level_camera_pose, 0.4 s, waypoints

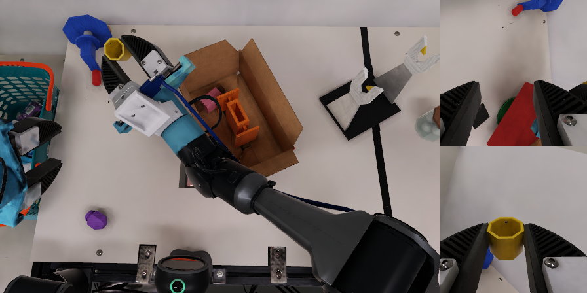R -167 439 285, -62 -11 78, 74 -43 52, 34. L -276 475 135, 15 73 67, 24 -69 69, 53. Camera 700, -1 96 27, 100 1 0
R458610321438489578574457552034 L431619284515573567524431569053

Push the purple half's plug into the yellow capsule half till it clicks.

R458610321438489578574457552000 L436646262511591539549461578061
